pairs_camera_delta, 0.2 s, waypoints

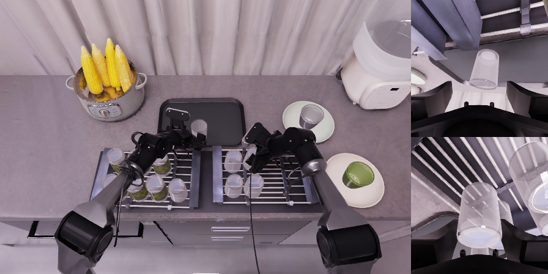R 162 61 850, -34 25 91, -58 71 -41, 55. L -48 -5 874, 39 -13 91, -90 -23 36, 83. Camera 859, -1 -51 -86

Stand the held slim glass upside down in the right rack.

R: position x=+0 y=+7 z=+17 rotation rx=+0.0 ry=+0.4 rz=-0.8 grip=-15 | L: position x=+0 y=-11 z=+10 rotation rx=+7.6 ry=-3.6 rz=+5.6 grip=+1
